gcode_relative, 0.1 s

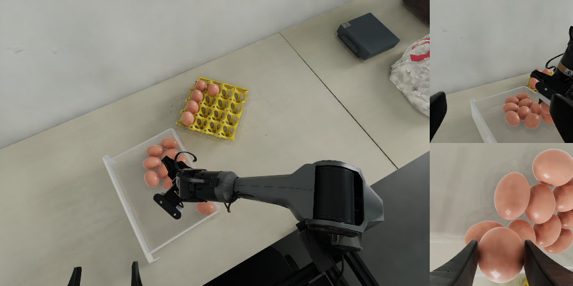R 315 -4 82, 38 5 -92, 86 34 37, 42. L 167 205 247, 92 -39 -1, -39 -91 -11, 99. Camera 117 -13 755, 35 -17 -92, -46 -89 -1

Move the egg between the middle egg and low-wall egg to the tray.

T1 G91 G1 X11.2 Y-12.8 Z3.6 A7.9 B0.7 C-7.4 S36.1
